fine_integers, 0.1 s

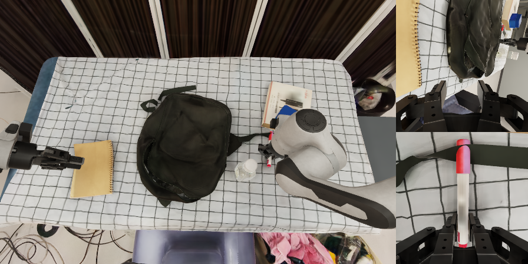R 522 -263 23, 0 0 -100, -11 -99 0, 14. L 413 376 174, 3 -82 -57, 15 -56 81, 42. Camera 283 -15 835, 36 4 -93, 7 -100 -1
52188,-26325,2325,31354,-1774,79,1391,41311,37613,17438,21745,1876,-514,4160

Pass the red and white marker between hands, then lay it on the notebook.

52170,-26318,5283,31357,-1762,60,44,41310,37638,17433,21742,1868,-519,4160
